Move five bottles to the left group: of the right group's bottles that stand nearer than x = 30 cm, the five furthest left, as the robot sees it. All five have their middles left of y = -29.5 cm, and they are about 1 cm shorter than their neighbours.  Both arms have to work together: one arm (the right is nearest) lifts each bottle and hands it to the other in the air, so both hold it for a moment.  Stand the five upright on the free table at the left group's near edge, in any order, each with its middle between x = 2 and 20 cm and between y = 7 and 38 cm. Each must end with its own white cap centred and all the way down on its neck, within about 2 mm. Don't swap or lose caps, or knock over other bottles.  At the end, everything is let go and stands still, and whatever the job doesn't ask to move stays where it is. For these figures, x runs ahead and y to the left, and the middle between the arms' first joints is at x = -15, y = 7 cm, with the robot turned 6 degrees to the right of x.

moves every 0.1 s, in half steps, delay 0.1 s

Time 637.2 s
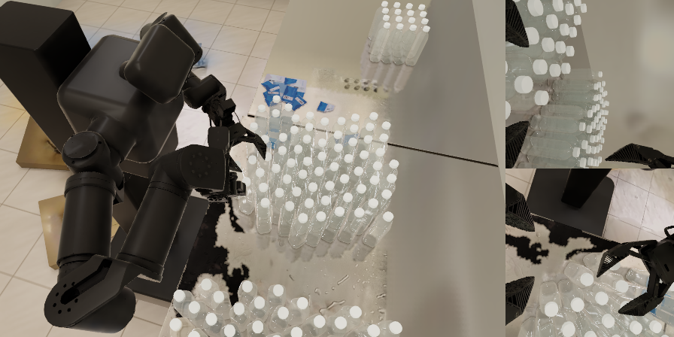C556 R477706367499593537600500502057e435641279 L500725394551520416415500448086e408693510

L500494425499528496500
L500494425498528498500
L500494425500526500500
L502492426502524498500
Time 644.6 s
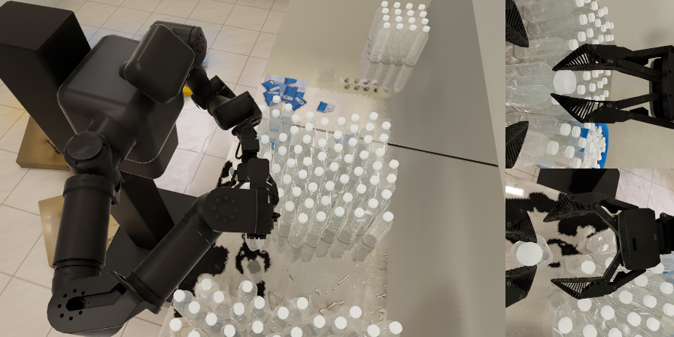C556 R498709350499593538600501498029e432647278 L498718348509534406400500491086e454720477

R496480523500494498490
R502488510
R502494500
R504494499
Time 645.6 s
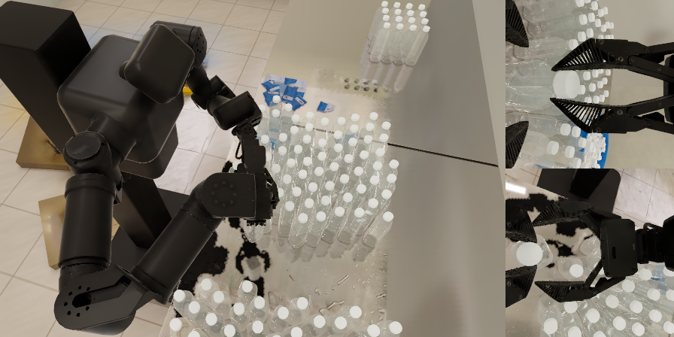C556 R497706354499593537600500502029e435646278 L498718348509534406400500491086e454720477

hold
L502500500502500500460
L502500498502500500460
L502496498500500500460
L500500498500500500460
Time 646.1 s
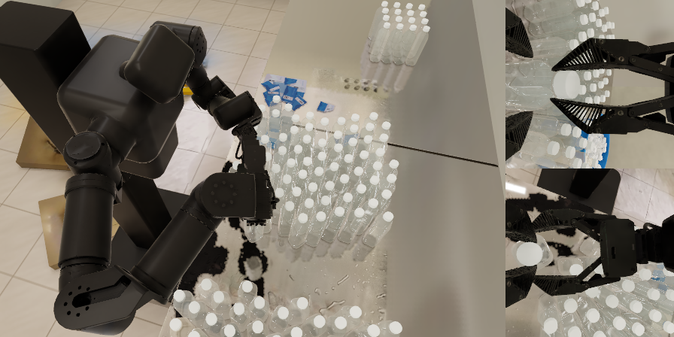C556 R497706354499593537600500502029e435646278 L498718347509534406400500491058e455720476

L500500500500500500460
L502498500500500500460
L502496500500500500460
L502496500500500500460
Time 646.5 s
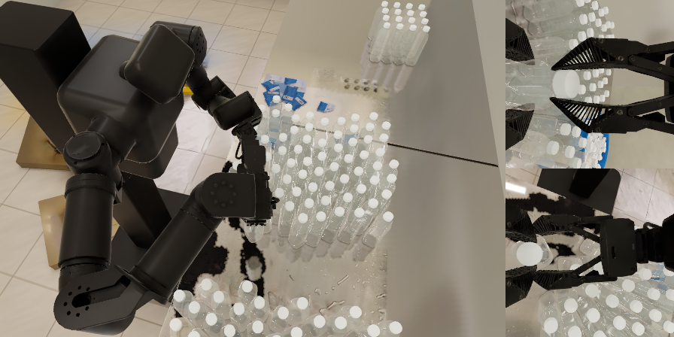C556 R497706354499593537600500502029e435646278 L498718347509534406400500491049e455720476

L502496500
L500496500e509496504
R500500500500500500530 L500496500e511496506
R500500500500500500530 L502496500
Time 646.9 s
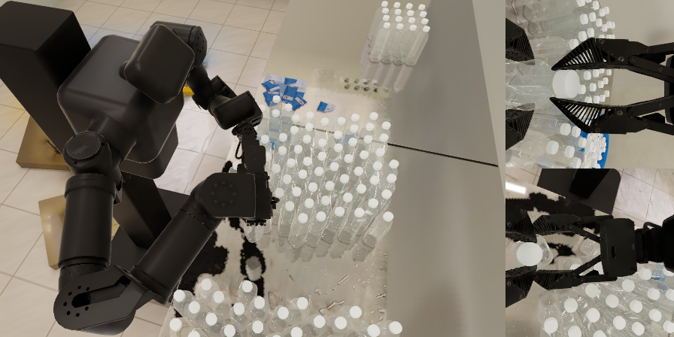C556 R497706354499593538600500502029e435646278 L498718347509534406400499491049e456720476

R500500500500500500526
R500502500500500500512
hold
hold
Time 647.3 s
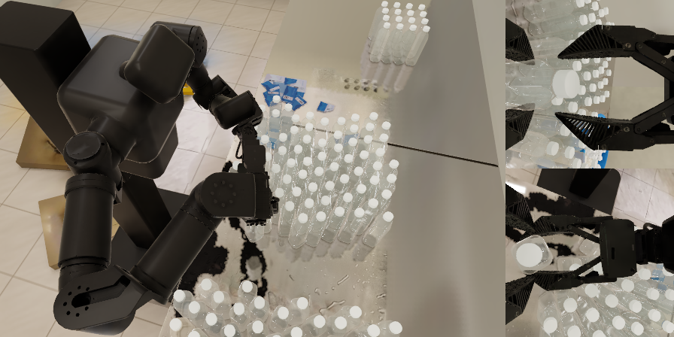C556 R497706354499593538600500502057e435646278 L498718347509534406400500491049e456719477

hold
hold
L491506516
L482512532
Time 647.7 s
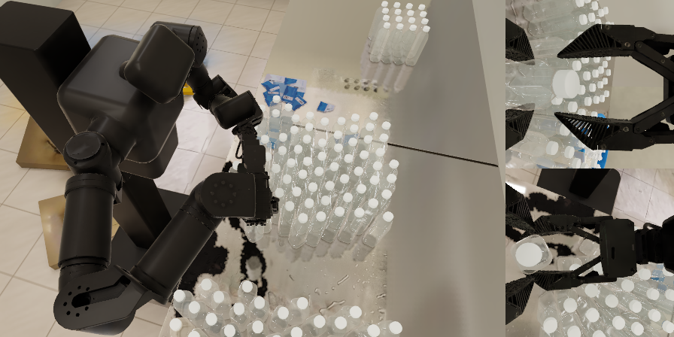C556 R497706354499593538600500502057e435646278 L498717348509534406400500491049e456719478

L470520547
L462522554
L456522557
L456522556
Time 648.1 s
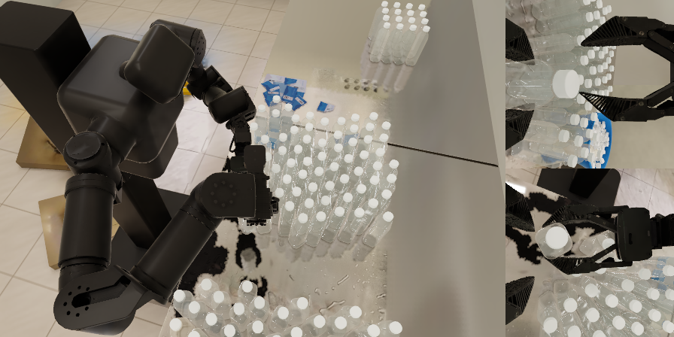C556 R498706354499593538600500502057e435646278 L491720357508534406400500491049e448716489

L454520554
L452520556
L452520556
L452518556
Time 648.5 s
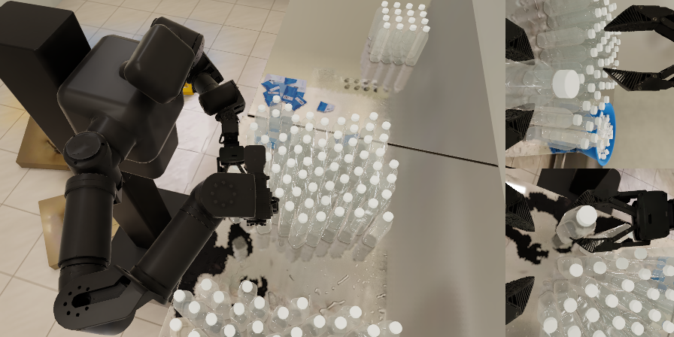C556 R498706354499593538600500502057e435646278 L482723367509533406400501491049e438709503

L452516558
L453514560
L455514562
L455514562
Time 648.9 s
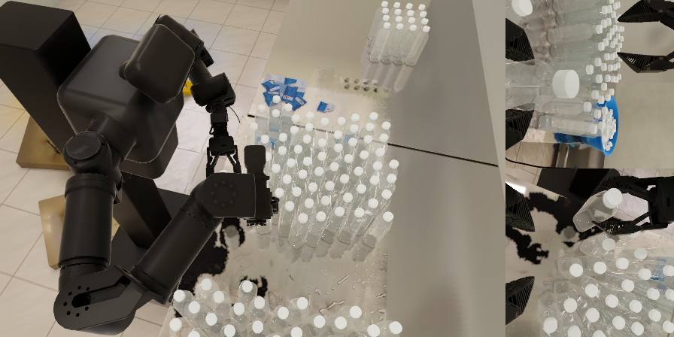C556 R498706354499593538600500502057e435646278 L474725379509533406400501491049e430696516

L460512565502498502490e463410550
L462510567502494502490e462404544
L469510571503484504490
L471512573503478506490
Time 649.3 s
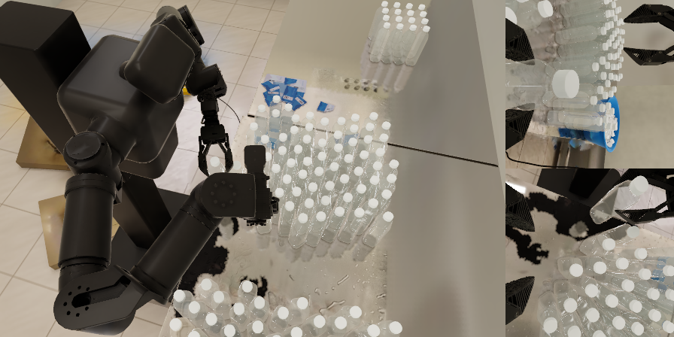C556 R498706354499593538600500502057e435646278 L468725391513532406401502487049e423678526

L476516576503472506490
L485516578503466506490
L495518576503464506490
L504518575503462506490
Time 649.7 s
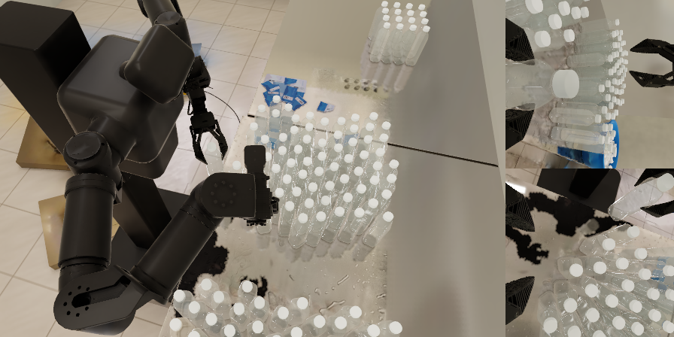C556 R498706354499593538600500502057e435646278 L466726405533532411406501466049e410660527

L518518570503462504490e430456467
L525518564503464504490e436472464
L538518558502462502490
L543518551500462502490
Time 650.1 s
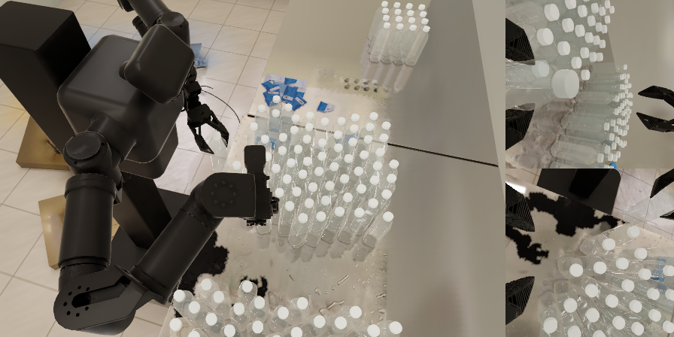C556 R498706354499593538600500502057e435646278 L471728419555534424419501442049e397652521

L551522541500464502490
L558524534500464500490
L562530525500466500490
L560536517500468500490
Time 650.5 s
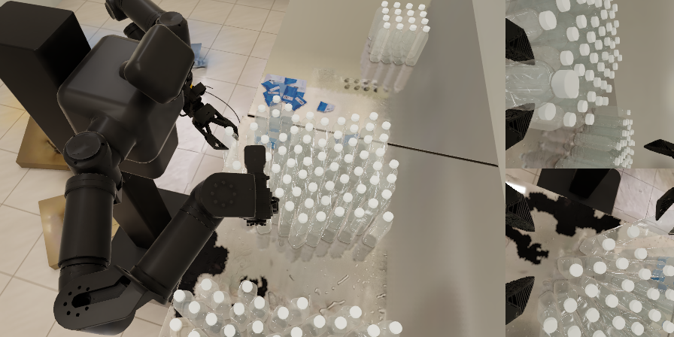C556 R498706354499593538600500502057e435646278 L482733427573534441437500422049e390657515

L551538508500476500490
L539542503500484500490
L525536501500492500490e490546469
L514526499e493532477
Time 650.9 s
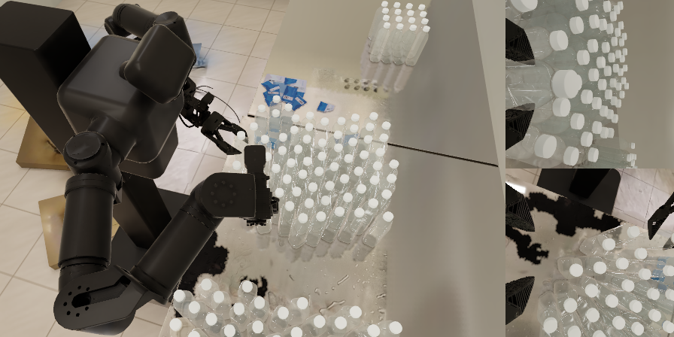C556 R498706354499593538600500502057e435646278 L491740429581535453450500413049e386669508

L508524498
L504526499
L502528500
L500526500
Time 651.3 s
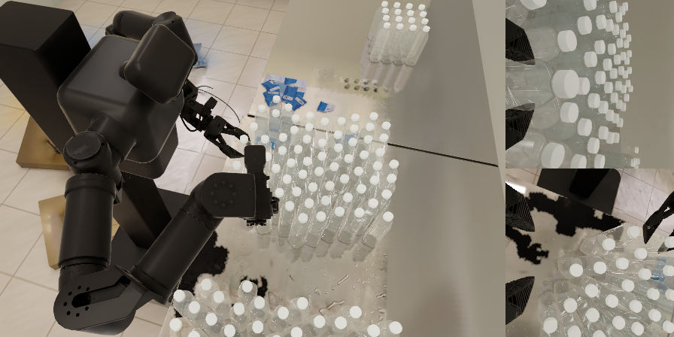C556 R498706354499593538600500502057e435646278 L493745429582535454451500413049e386674505

L500524498
L498522498
L498516498
L498514498
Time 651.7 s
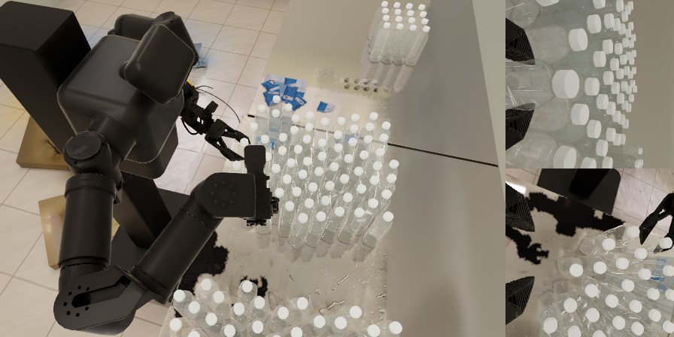C556 R498706354499593538600500502057e435646278 L493750429582535454451500413049e387677504

L498512498
L498514498
L498508498
L498508500
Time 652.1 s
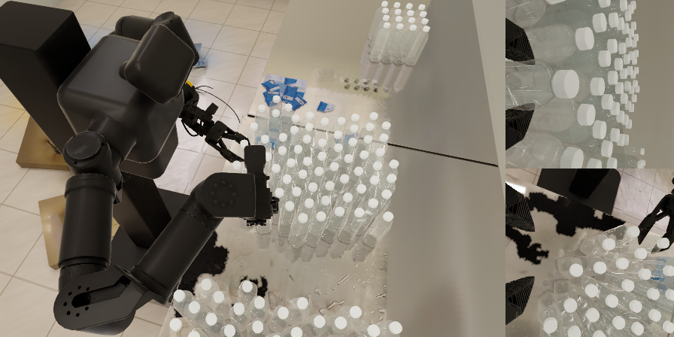C556 R498706354499593538600500502057e435646278 L493752429582535454451500413049e387678504

L498512500
L498510498
L498506498500500500514
L498504498500500500512
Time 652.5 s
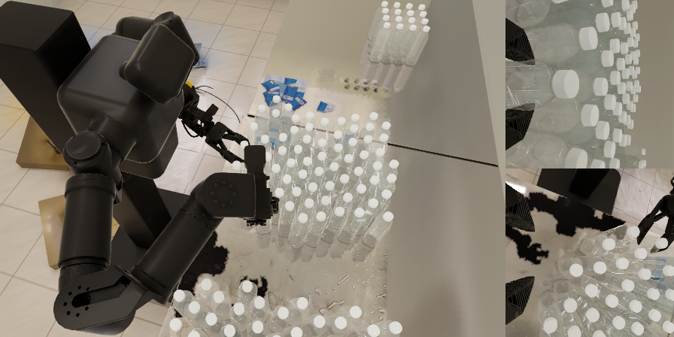C556 R498706354499593538600500502057e435646278 L493753429582534454451500413049e387679503

L498504500500500500510
L496510501
L494512501
L496508501
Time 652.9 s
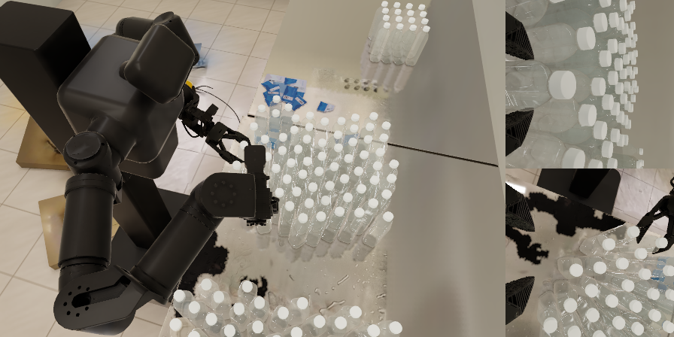C556 R498706354499593538600500502057e435646278 L493753429582533454451500413059e387680503

L498504500
hold
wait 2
L498484500
L498466500
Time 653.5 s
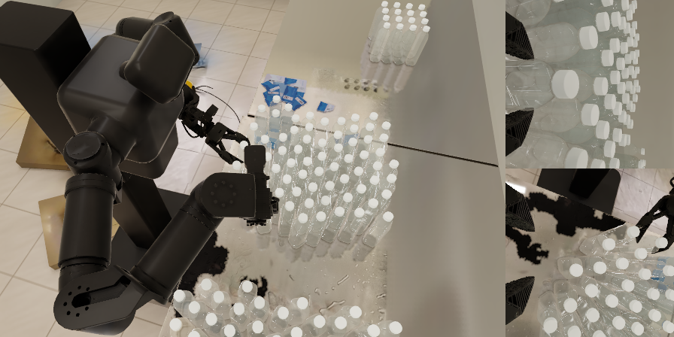C556 R498706354499593538600500502057e435646278 L493753429582534454451500413059e387679503

L502436502
L502418502
L500402502500500500527
L500396502500500500526
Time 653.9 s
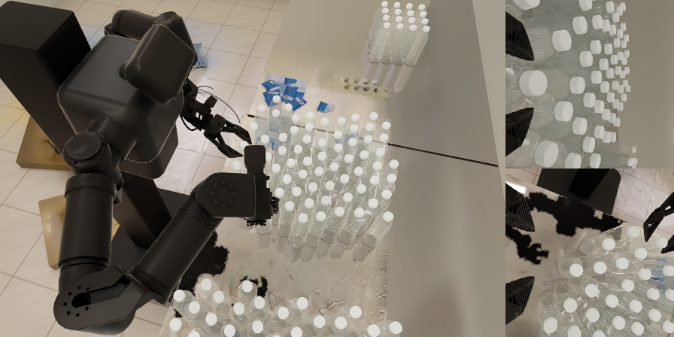C556 R498706354499593538600500502057e435646278 L493740429582534454451500413062e385671505

L500412488500500500521e479444498
L497434474500500500509e481466487
L497464456
L496488440
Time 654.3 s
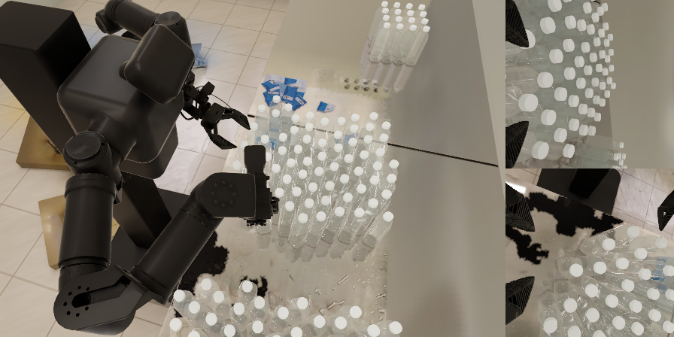C556 R498706354499593538600500502057e435646278 L492725425581535454450501413086e382662505

L496494429498504498500
L498492427496510499500
L500492427496518499500
L498492425498524498500
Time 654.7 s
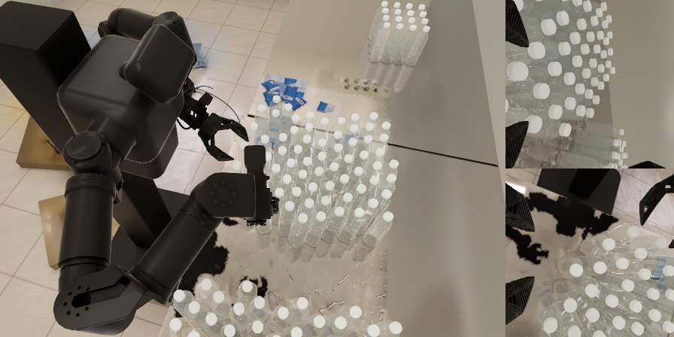C556 R498706354499593538600500502057e435646278 L491726411578536449446500416086e383671502

L498492427499530496500
L498490427497532496500
L498490429497534496500e537564491
L497490431500536498500e540566486
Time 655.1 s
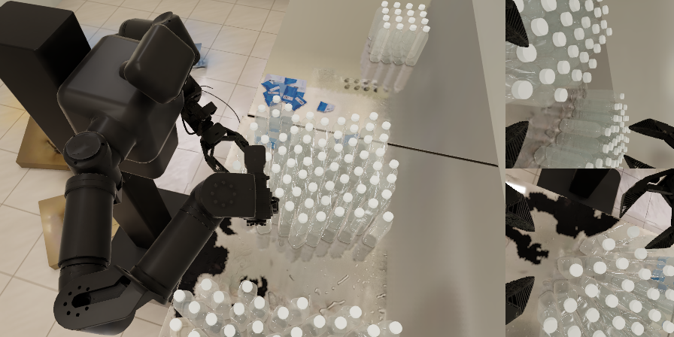C556 R498706354499593538600500502057e435646278 L489726396565535433428499430086e390684502

L500492437500534498500
L501488435497534496500
L499492435499534496500
L499494435499534496500
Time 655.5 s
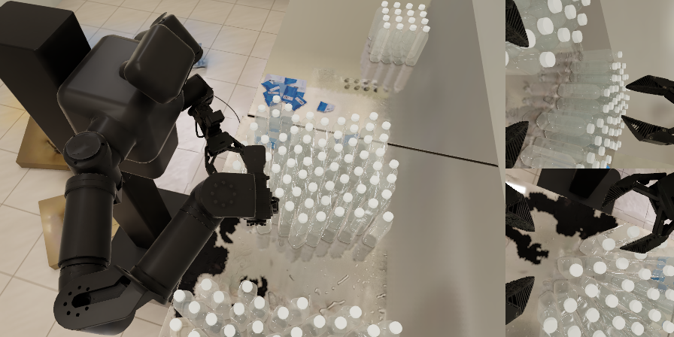C556 R498706354499593538600500502057e435646278 L487726383545535418413498451086e400697499

L497494431499534496500
L499496431499534496500
L499488431497532496500
L502482436499528496500
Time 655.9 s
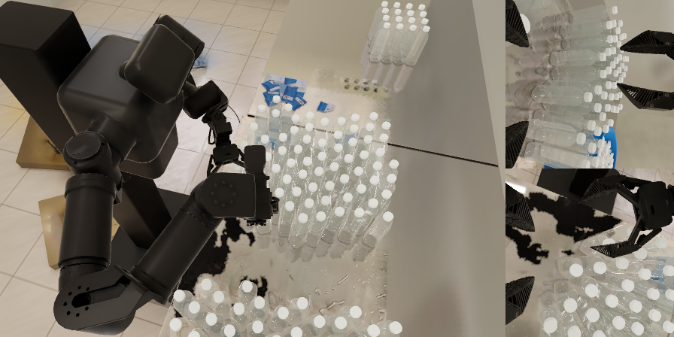C556 R498706354499593538600500502057e435646278 L484726369523535409403498475086e417710494

L502484459499516496500
L502472457497512496500e544526457
L493464444500516500500
L499458445498510498500
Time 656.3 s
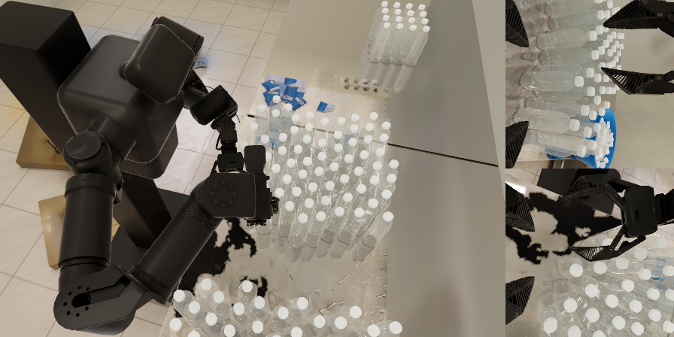C556 R498706354499593538600500502057e435646278 L483723359511535407401499488086e429717486

L502464459497504496500
L500486480
L503494493
hold
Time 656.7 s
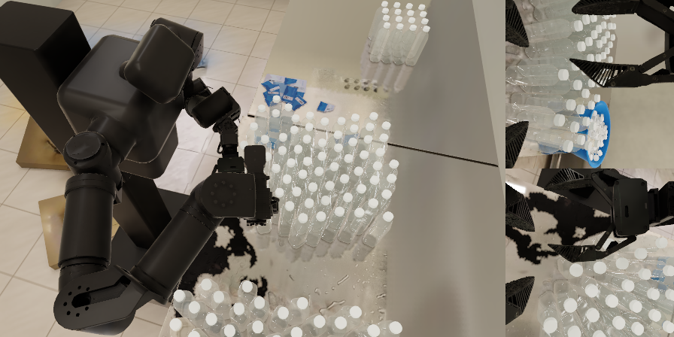C556 R498706354499593538600500502057e435646278 L483718352508534406400499492086e436721478

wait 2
R501502496e496498499
R509508482e489496496
R517516462e478494494
R521524443500500498500e467492490
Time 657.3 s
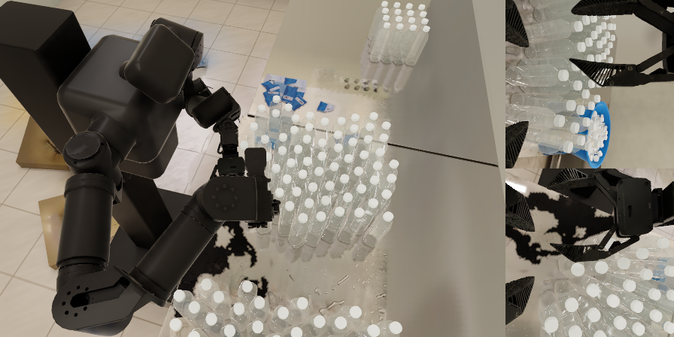C556 R499707352499593538600500503057e433646278 L483718352508534406400500491086e436721478

R518532425500498498500e459492490
R513540408e453492489
R502548396500500500500e449494490
R489550390498498500500e447498492
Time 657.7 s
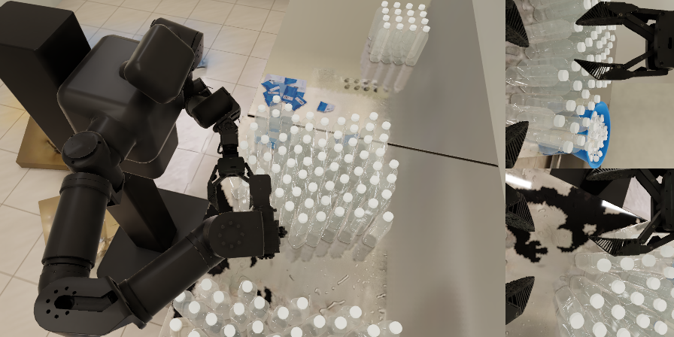C556 R502714337499592538600498507057e426644276 L483718352508534406400500491086e436721478

R475550391498498502500e450500494
R467548403498498502500e454502495
R463542416499500504500e461504497
R467532437501500504500e469504498
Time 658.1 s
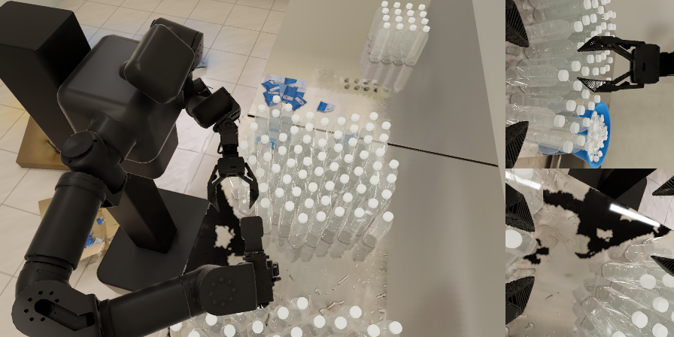C556 R496724317497593537599499510057e416644275 L483718352508534406400500491086e436721478

R480520461e482502500
R490508482e492500500
R499500494
R502498498
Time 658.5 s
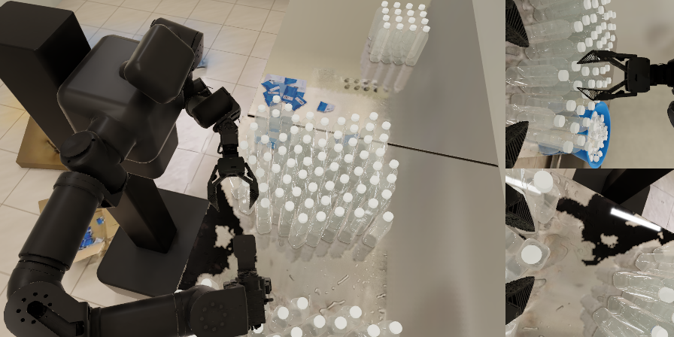C556 R492728311496593538599500510057e413645275 L483718352508534406400500491086e436721478

hold
hold
hold
R502504500500498500483
R500508500500498500483
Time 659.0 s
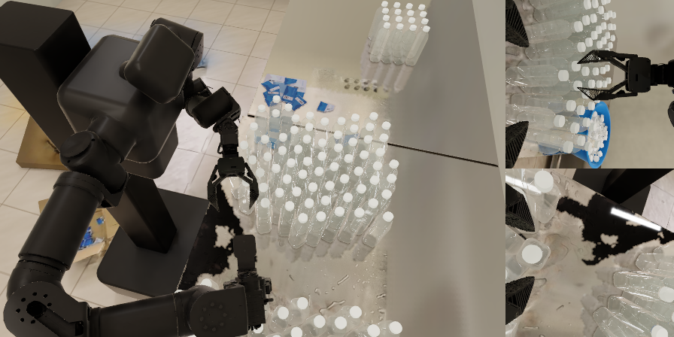C556 R493728311496593538599500511056e413645275 L483718352508534406400500491086e436721478

R500518500500500500486
R498526500500500500494
R498532500
R498532502
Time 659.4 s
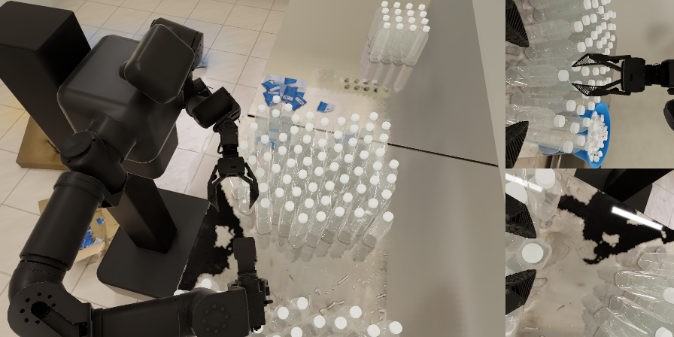C556 R493732310497593538599499511040e414645275 L483718352508534406400500491086e436721478

R498532502
R496532501
R496532501
R498532500
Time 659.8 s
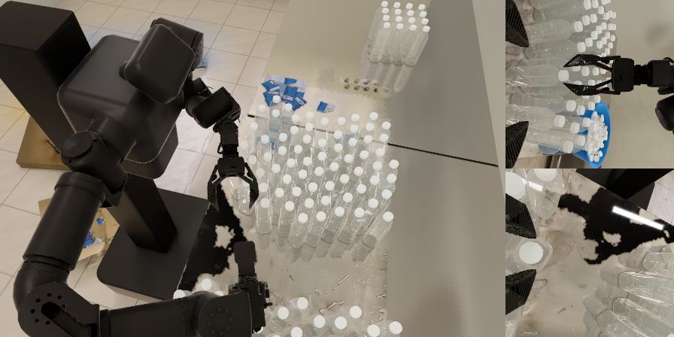C556 R493738310497593538599499511040e416646275 L483718352508534406400500491086e436721478

R498520502
R496508501
R498502500
R500502502500500500460
